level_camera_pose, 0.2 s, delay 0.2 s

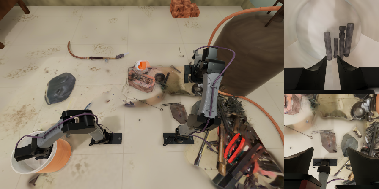R 314 635 470, 0 87 50, 100 -1 2, 87. L -513 882 96, -34 94 -1, -9 -2 100, 26. Camera 944, 1 86 51, 100 -2 0
R578659367500587550600499502087 L372721274466594499491498600026

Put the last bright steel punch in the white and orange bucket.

L369695272461592496489500599026
